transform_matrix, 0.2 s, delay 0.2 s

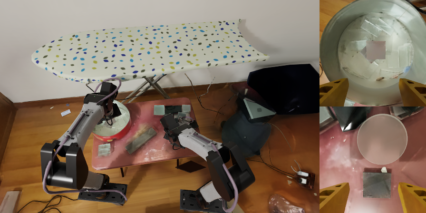R 278 -97 45, 39 -10 -91, -37 -93 -5, 61. L 319 257 148, 32 24 -92, 58 -82 -1, 63. Camera -98 -18 868, 57 3 -82, 8 -100 2
right matrix: 0.843 -0.368 0.392 0.278 -0.357 -0.928 -0.101 -0.097 0.401 -0.055 -0.914 0.045; gripper: 0.061
left matrix: 0.751 0.576 0.323 0.319 0.523 -0.818 0.240 0.257 0.403 -0.011 -0.915 0.148; gripper: 0.063

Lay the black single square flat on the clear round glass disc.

right matrix: 0.828 -0.382 0.411 0.276 -0.378 -0.921 -0.095 -0.088 0.415 -0.077 -0.907 0.048; gripper: 0.063
left gripper: 0.062
